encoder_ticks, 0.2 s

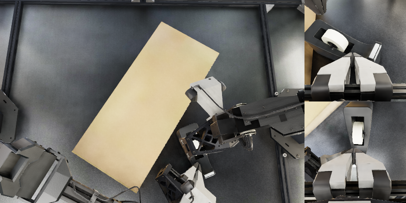R joints 11 -7 34 2 54 79, -68 -143 124, -7 15 -99, 36 -92 -16, 0. L joints -29 60 -37 63 75 -95, -123 -138 52, 72 -48 -50, -63 -75 -17, 0. Camera -159 3 810, 28 -3 -96, -1 -100 3
2174,1974,2432,2072,2664,2942,0,1722,2734,1621,2762,2901,967,0

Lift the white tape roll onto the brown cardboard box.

2174,1993,2423,2069,2673,2943,40,1728,2747,1620,2755,2901,968,0
